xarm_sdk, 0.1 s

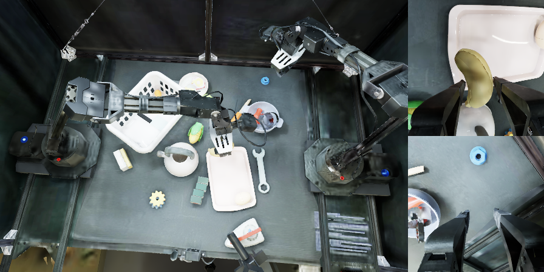R 316 -278 130, 1 0 -100, 73 -68 1, 31. L 19 -71 87, -23 -20 -95, -94 -22 27, 35. Camera -249 -24 942, 34 2 -94, 6 -100 0
right.set_servo_cartesian([315.5, -278.0, 129.9, 179.6, -0.1, 46.8])
right.set_gripper_position(428)
left.set_servo_cartesian([19.0, -70.5, 86.8, 164.1, -7.8, -74.5])
left.set_gripper_position(480)

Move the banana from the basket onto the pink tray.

right.set_gripper_position(449)
left.set_servo_cartesian([12.4, -78.1, 66.7, 163.8, -9.4, -74.0])
left.set_gripper_position(0)
